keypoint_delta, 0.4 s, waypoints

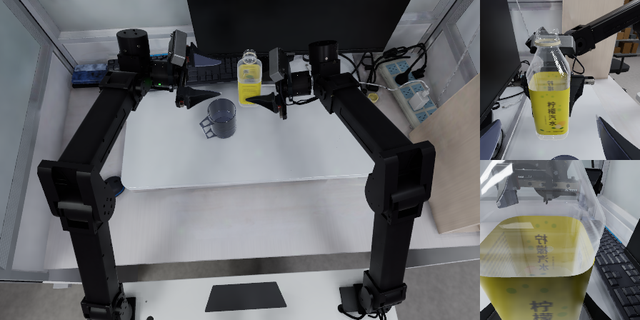R 19 625 449, -98 20 1, 1 0 100, 54. L -62 573 446, 100 7 0, 0 0 -100, 87. Camera 782, -1 92 39, 100 1 0

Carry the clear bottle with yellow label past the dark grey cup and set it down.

R500496499500498540500497459 L500499500500501499500500499
